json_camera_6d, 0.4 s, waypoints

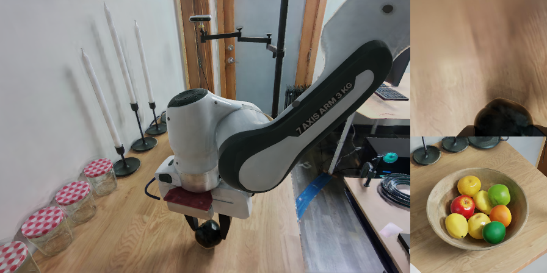R 10 221 524, 12 86 50, -92 -9 38, 65. Camera 503, -9 -86 -51
{"arm": {"position": [0.010, 0.221, 0.524], "rotation": [-0.374, 0.501, -0.781, -0.920, -0.092, 0.381], "gripper": 0.065}}

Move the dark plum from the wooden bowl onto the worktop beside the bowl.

{"arm": {"position": [-0.001, 0.224, 0.538], "rotation": [-0.382, 0.497, -0.779, -0.920, -0.121, 0.374], "gripper": 0.059}}
